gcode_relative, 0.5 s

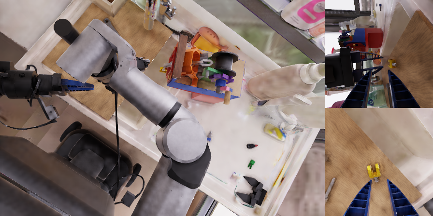R 345 67 77, 11 -10 -99, -67 -74 0, 31. L 265 126 97, 59 -78 -21, -17 14 -98, 33. Camera 249 -71 743, 15 -8 -98, 56 -81 15

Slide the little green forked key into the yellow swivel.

T1 G91 G1 X-27.5 Y-54.8 Z4.2 A2.1 B-3.2 C0.1 S29.8
T2 G91 G1 X0.0 Y0.0 Z0.0 A0.0 B0.0 C0.0 S32.2
